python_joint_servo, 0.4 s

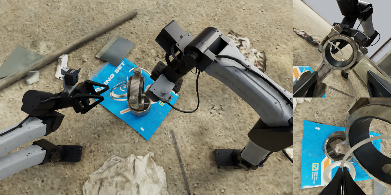R joints 47 117 122 -79 -31 -101, 237 -18 233, -21 52 -83, 50 78 36, 3. L joints -24 72 18 67 56 -53, 213 155 258, 17 -98 13, -76 -4 65, 72. Camera 54 -4 717, 30 2 -95, 2 -100 -2
right.servo_j([0.825, 2.050, 2.132, -1.375, -0.532, -1.759])
right.gripper.move(0.003)
left.servo_j([-0.413, 1.249, 0.312, 1.171, 0.973, -0.918])
left.gripper.move(0.072)

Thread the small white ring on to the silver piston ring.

right.servo_j([0.762, 2.063, 1.983, -1.297, -0.791, -1.809])
right.gripper.move(0.000)
left.gripper.move(0.073)
